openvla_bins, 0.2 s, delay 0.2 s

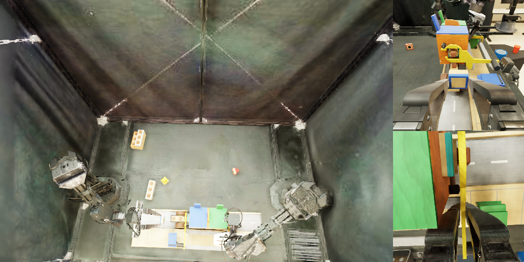R 148 473 1059, 1 14 99, 100 5 -2, 5. L -171 402 1045, 97 14 21, -4 90 -43, 30. Camera 1240, 0 -44 -90

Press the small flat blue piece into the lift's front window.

128 130 127 127 129 127 82 145 128 134 126 131 115 0
